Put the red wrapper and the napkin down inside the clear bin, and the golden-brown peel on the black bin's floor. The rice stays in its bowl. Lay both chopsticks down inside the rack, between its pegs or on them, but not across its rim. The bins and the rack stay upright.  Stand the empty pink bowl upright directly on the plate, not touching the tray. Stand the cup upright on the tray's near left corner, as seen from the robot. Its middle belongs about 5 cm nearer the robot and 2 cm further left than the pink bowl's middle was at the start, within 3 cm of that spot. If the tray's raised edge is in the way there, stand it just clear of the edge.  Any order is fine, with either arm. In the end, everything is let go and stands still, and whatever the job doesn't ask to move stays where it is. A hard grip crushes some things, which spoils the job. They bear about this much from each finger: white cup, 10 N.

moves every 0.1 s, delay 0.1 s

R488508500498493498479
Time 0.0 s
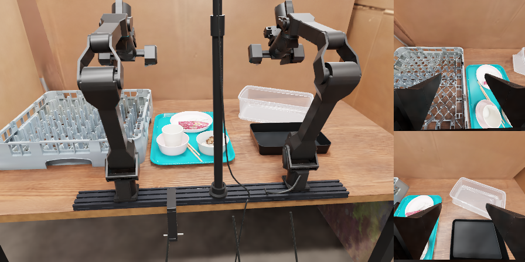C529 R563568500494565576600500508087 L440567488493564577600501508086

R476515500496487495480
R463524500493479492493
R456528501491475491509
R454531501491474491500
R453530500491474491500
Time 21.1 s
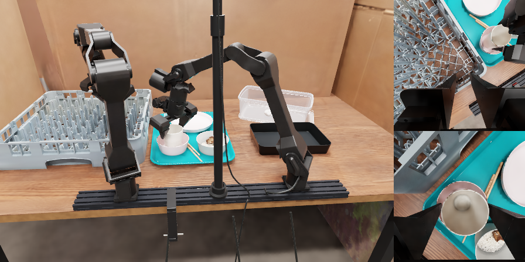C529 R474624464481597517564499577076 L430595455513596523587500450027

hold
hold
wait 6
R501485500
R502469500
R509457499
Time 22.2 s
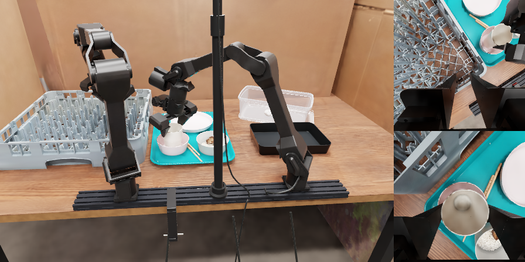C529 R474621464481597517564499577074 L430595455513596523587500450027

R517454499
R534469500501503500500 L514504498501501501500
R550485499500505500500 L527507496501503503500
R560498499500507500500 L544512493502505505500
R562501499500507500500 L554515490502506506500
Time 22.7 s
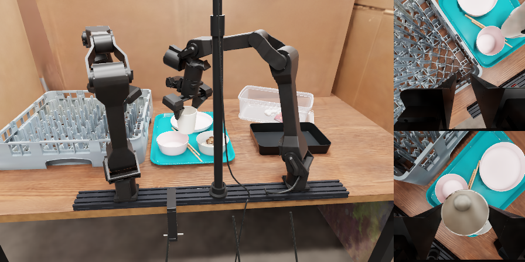C529 R490605464482597518568498573074 L437597454511597524585503447027

R564503499500506500500 L560517489503507506500
R564504498500506500500 L559516489503507506500
R563504498500507500500 L559518490503507507500
R563503498500507500500 L559519491503507507500
R562503499500506500500 L553525497503506507500
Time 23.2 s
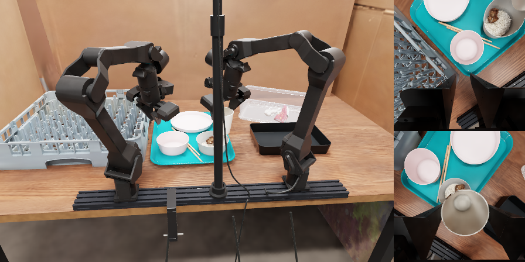C529 R525606464485597521577499563074 L469606448501596528575518436027

R561503498500506500500 L548530501503506506500
R548503498500504499500 L535527504503505505500
R536502499500503500500 L524522505502503503500
R518501499 L511511503
R506500499 L503504501
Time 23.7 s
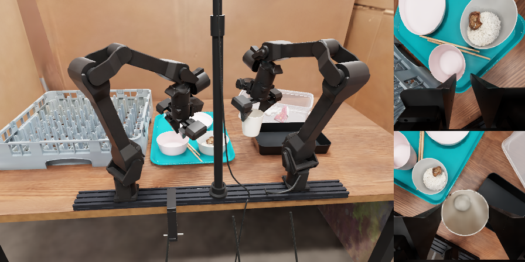C529 R546607464486597522581499558074 L484617450496595532569525432027

hold
hold
hold
hold
L502511503
L503524506
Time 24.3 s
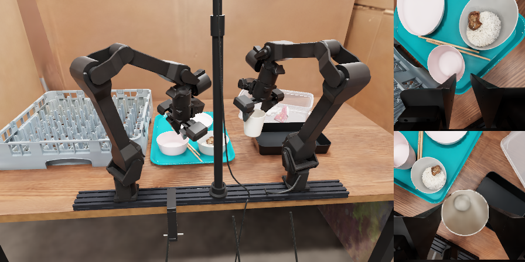C529 R546607463486597522581499558074 L485619450496595532569526432027

L501529508
L501526508
L501522508
L500521507
L499512504
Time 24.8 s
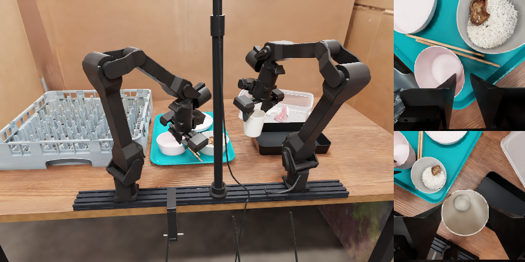C529 R546607463486597522581499558074 L485631453496595532569526432027

L500504501
hold
hold
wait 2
L499500500500500501472
L500500500500500500472
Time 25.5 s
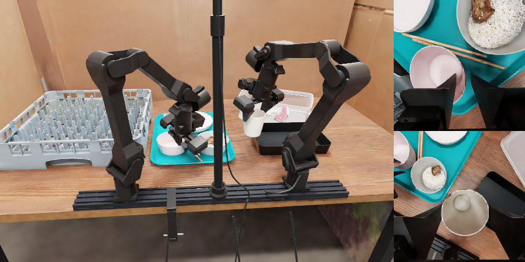C529 R546607463486597521581499558074 L485633454496595532569526432013

L500500500500500500487
hold
hold
hold
L501486502
L501472504
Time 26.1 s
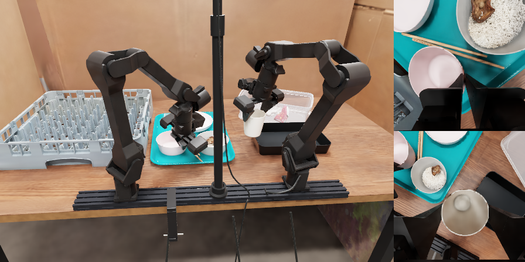C529 R546607463486597521581499558074 L486631455496595532569526432002

L504461514
L506460522
L512472540
L515486552
L518495560
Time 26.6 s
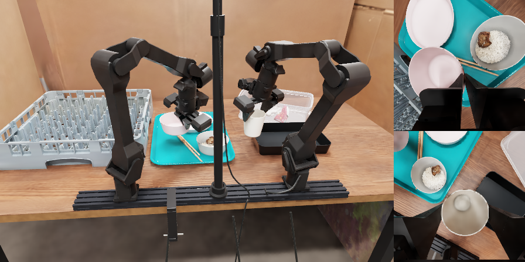C529 R546607463486597521581499558074 L490617470496595531569526432002

L518497562
L518499561
L518498560501501500498
L514503550
L512508540
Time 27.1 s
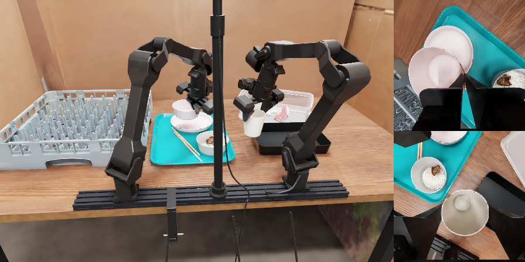C529 R546607463486597521581499558074 L498617499496595532569526432002

L507515525
L505519515
L502523506
L502524503
L500521501
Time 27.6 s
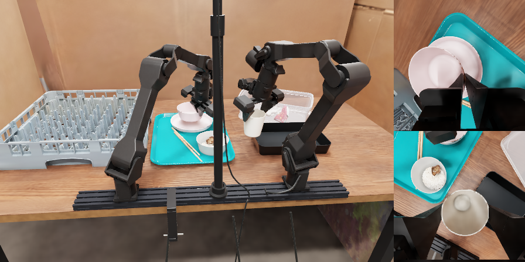C529 R546607463486597521581499558074 L500626506496595532569526432002

L500518501
L500510500
L500503500
hold
hold
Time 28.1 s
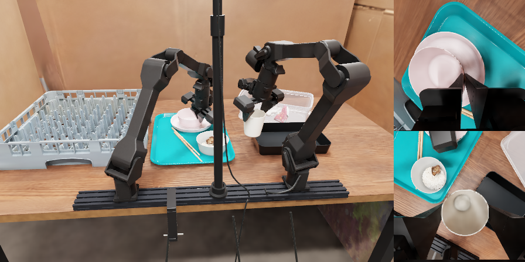C529 R546607463486597521581499558074 L501632506496595531569526432002

L500500500500500500538
L500500500500500500538
L500500500500500500530
L500500500500500500508
L501486494
L501473489
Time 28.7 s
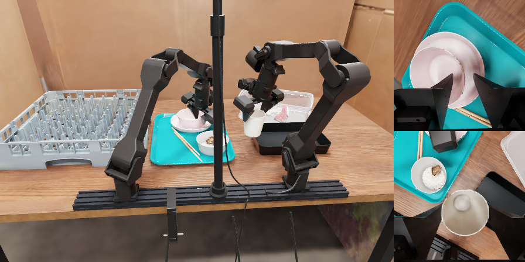C529 R546607463486597521581499558074 L500631506496595531568526432040

L498466485
L495467482
L492478479498484496500
L489487479496469493500
L486496478495462492500
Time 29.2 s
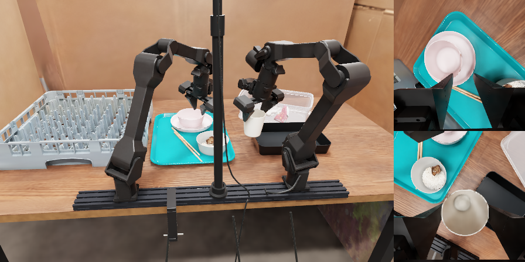C529 R546607463486597521581499558074 L498617497494596529582521446040

L485498477495463492500
L484500476495463492500
L483501475495463492500
L483501475495462492500
L483501475495463492500
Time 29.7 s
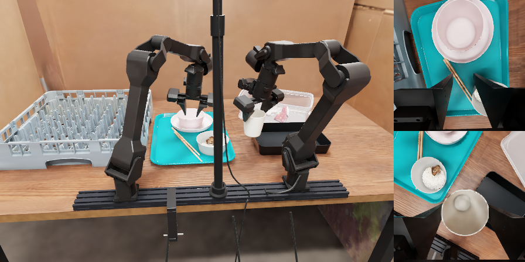C529 R546607463486597521581499558074 L491616486491598518600509500040

L484500477495465492500
L486501478496467492500
L492501487498481496500
L498501495499494499500
L500499500
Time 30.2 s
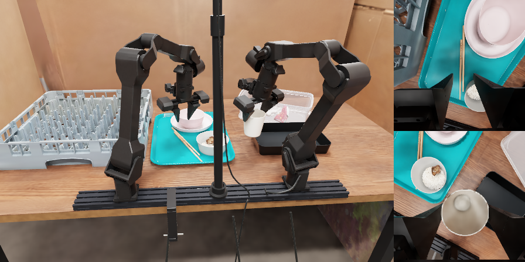C529 R546607463486597521581499558074 L485616477494599508588501547040

hold
hold
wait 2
L501512499497500498492
L503524496493500496492
L503533496493500496500
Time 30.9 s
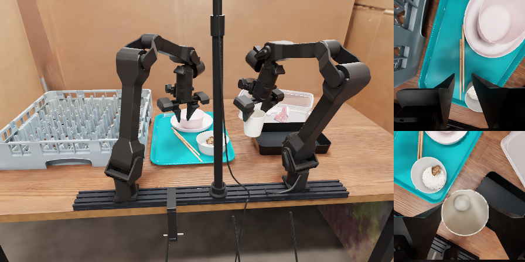C529 R546607463486597521581499558074 L485620476496600504588501547030

L502535497494500497500
L501535499497500499500
L501533500
L500526500
L500519500
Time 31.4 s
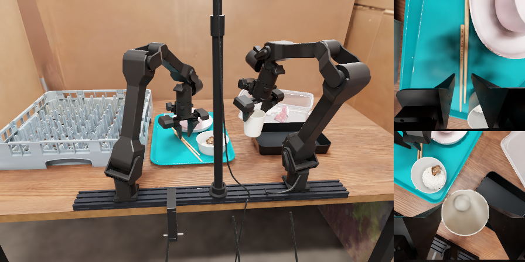C529 R546607463486597521581499558074 L486635475499600499588501547032

L500513501
L500512500
L499507500
L499503500
L499503499
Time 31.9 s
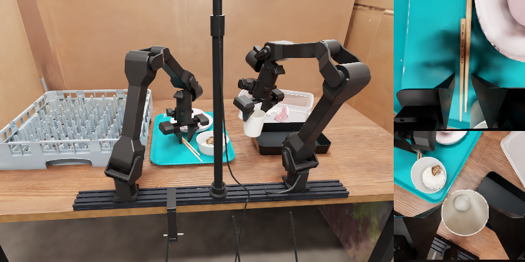C529 R546607463486597521581499558074 L486640475499600500588501547032

L500502499
L500502499
L499503499
L499503499
L499503499
L500502499
L500502499
L499502500
L499503499
L500503499
L500501499499500500468
L499500499499500500468
L498497500500499500482
L499498500500499500490
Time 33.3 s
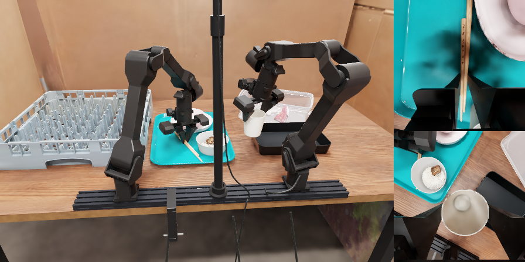C529 R546607463486597521581499558074 L486640475499600499588501547010

L499499500500500500489
L500499500500500500490
L495490500
L491481499
R485500498500499500500 L490462500
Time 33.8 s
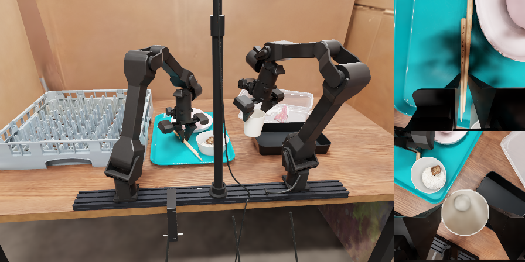C529 R546607463486597521581499558074 L485637475499600499588501547010

R471500495500497500500 L493448499
R454499493500496500500 L493440499
R445498492500495500500 L491440498
R439498491500494500500 L477456502500504500490
R441498491501495500500 L463473504500507500490
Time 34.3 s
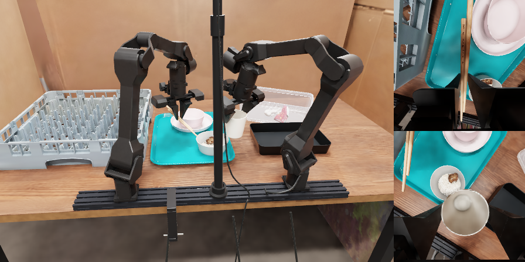C529 R524606459484597520577499564074 L479610475499600499589501546010

R441499491501494500500 L446491507500509501490
R440498491500494501500 L437498509501511501490
R440498491500494501500 L432501510500512501490
R440499490500494500500 L432501511500512500490
R440499490500494500500 L432501510500512500490
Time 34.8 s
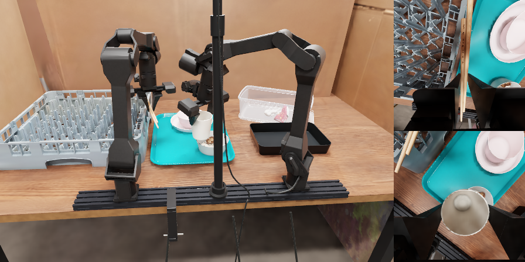C529 R494606455482597519569499572074 L448608480499600499596501529010

R440499490500495501500 L433501510500512500490
R448508492500496501500 L435503510500511501490
R456517493500496500500 L437504510500511501490
R475528497 L452506509500509501490
R488534499 L465507507500506500490
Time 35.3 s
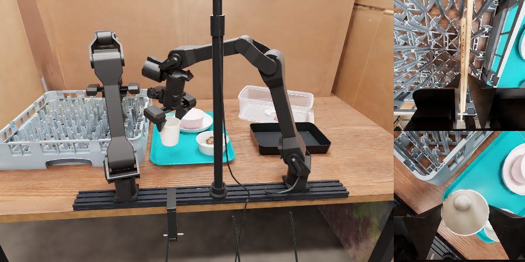C529 R472611451481597517564499577074 L419609484500600499599501512010

R496530501 L484505504500503500490
R498523501 L495502502
R500516501
R500514500
R500508500
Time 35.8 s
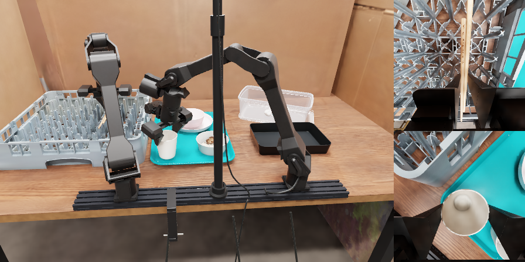C529 R470624451481597517564499577074 L413611485499600499600501508010

R499502500
hold
hold
hold
hold
R500500500500500500511 L499510501
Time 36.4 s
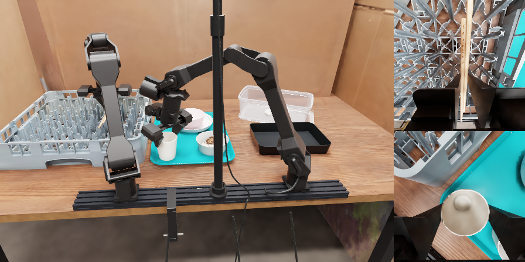C529 R470625451481597517564499577074 L413611485499600499600501508010

R500499500500500500511 L497519502
R500500500500500500505 L497525501
L498524501
R502487499 L499524500
R503472498 L499523501
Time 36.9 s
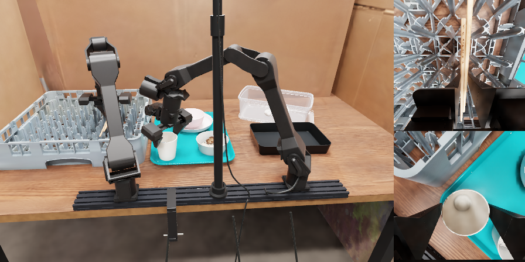C529 R470624451481597517564499577084 L412622486499600499600501508010

R508466500500502500500 L500522500
R514469501500504500500 L500519500
R531484509501512501500 L500511500
R545495515502519502500 L500504499
R556504519502524502500
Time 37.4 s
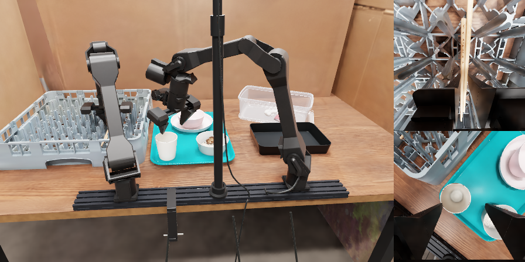C529 R479612453483596520572498570084 L412629486499600499600501508010

R559503520502524502500
R557507519502524501500
R555511518502523501500
R540515513502518501500
R527516509501514501500
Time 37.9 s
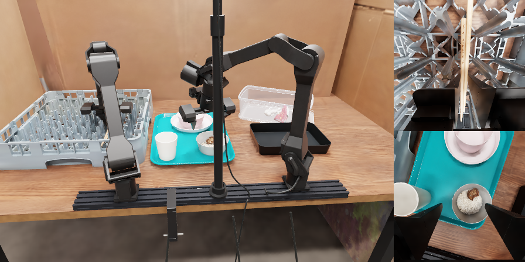C529 R506615462491595530594498535084 L412629486499600499600501508010

R512509504501507501500
R504503501
hold
hold
hold
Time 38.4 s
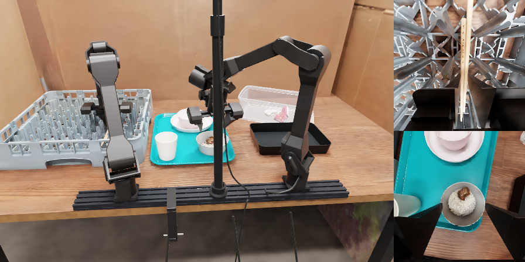C529 R511618464493594532597499526084 L412629486499600499600501508010

R500500499500499500466 L500500500500500500514
R500499499500499500466 L500499501500500500508
R500511504500507500480 L500500500500500500508
R499522508500515500500 L500500500500500500494
R500527509499514500505 L500489499500500500505
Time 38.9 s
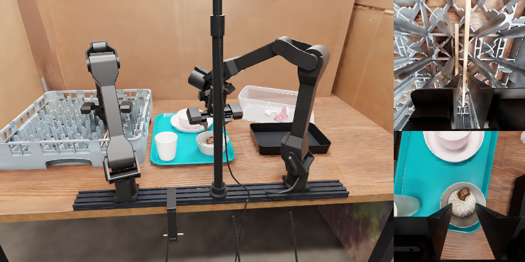C529 R511621465494594533598498521049 L412629486499600499600501508016

R499524509499509500500 L500478500
R499522508500504500500 L500462499
R499521507 L501452497
R500520507 L501451490507500501500
R500518507 L502456485514500501500
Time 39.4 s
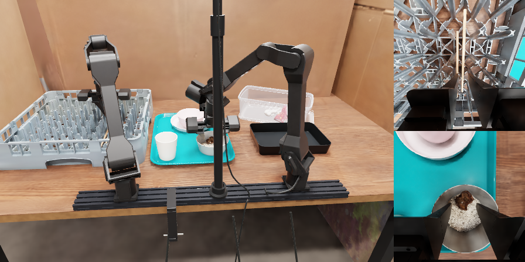C529 R511632469498594533600499509049 L412613485499600500600501508019

R499510503 L501469486513500501500
R500503501 L502476489509501501500
L502488494504501500500
L500496498
hold
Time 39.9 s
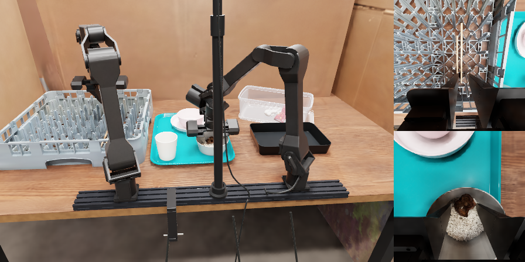C529 R511636470499594533600498508049 L412600480498599516600501508019

hold
hold
R500500500500499500460
R500501500500499500460
R499500500500500500464
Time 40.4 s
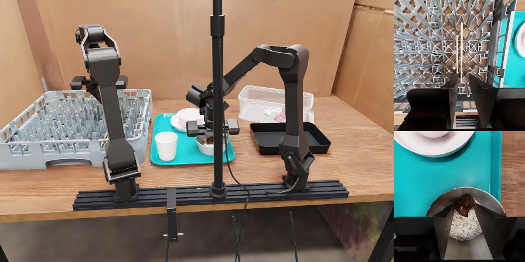C529 R511636470498594533600498510034 L412600480498599516600500508019

R500500500500500500467
R500500500500500500467
R500500500500500500467
R500486499
R501473497
R505462497
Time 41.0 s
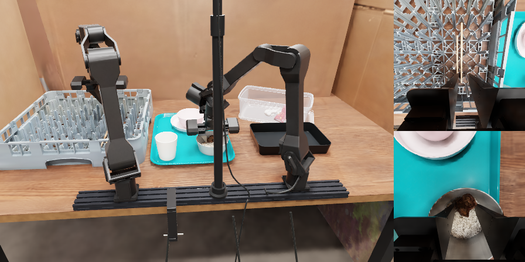C529 R511633470498594533600499509034 L412600480498599516600500508019

R509458496
R525471502499502500490
R539485507498503500490
R553498511498505499490
R558501512498505499490
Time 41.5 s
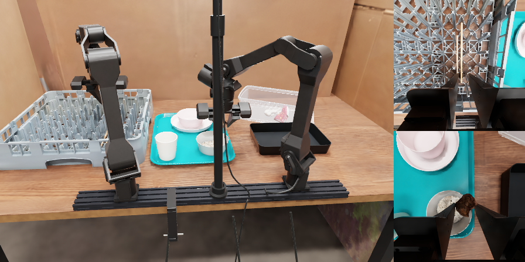C529 R523619471499595531600499506034 L412600480498599516600500508019

R562502513498505499490
R561502514498504500490
R561502514499504500490
R561502514499505500490
R557507512498505500490
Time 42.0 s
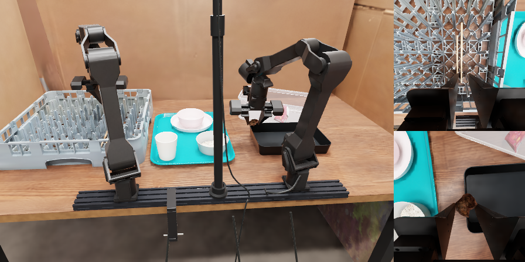C529 R556620478502596528600499496034 L412600480498599516600500508019

R552511511498505500490
R538518509
R527524507
R517530504
R512532502
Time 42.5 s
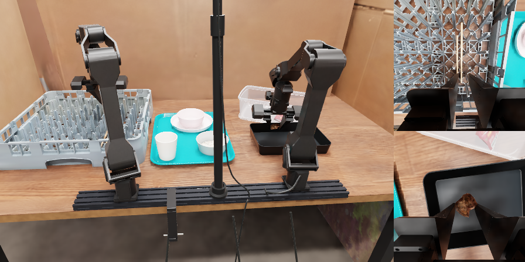C529 R573628482503597526600499491034 L412600480498599516600500508019

R507528502
R505523501
R503512501
R501504500
hold
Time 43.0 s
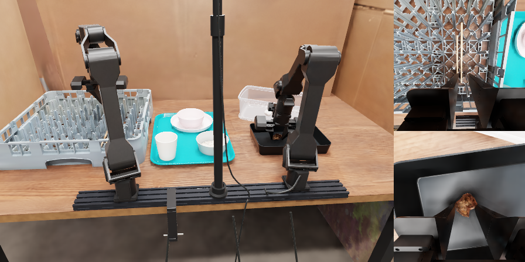C529 R576639483503597526600499491034 L412600480498599516600500508019

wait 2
R499500500500500500522
R500500500500500499522
R500499500500500500521
hold
R499484495
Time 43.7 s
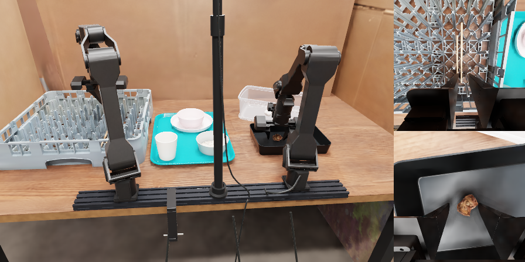C529 R576639483503597525600499492053 L412600480498599516600500508019

R499467491
R499450485
R499441480
R499448484
R499462488
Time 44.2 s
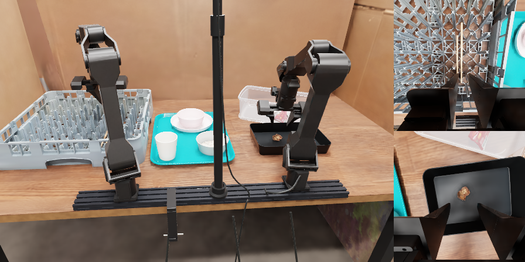C529 R576618477503597526600499492053 L412600480498599516600500508019

R499482494
R500493498
hold
hold
hold
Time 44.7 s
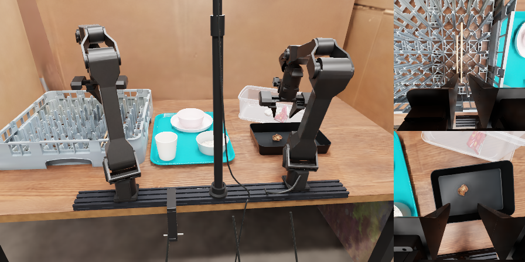C529 R576611475503597526600499492053 L412600480498599516600500508019

hold
hold
hold
hold
hold
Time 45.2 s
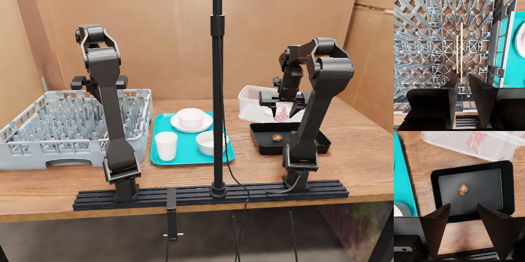C529 R576611475503597526600499492053 L412600480498599516600500508019

hold
hold
hold
hold
hold
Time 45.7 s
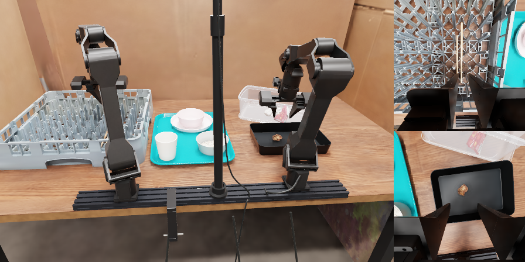C529 R576611475503597526600499492053 L412600480498599516600500508019

done
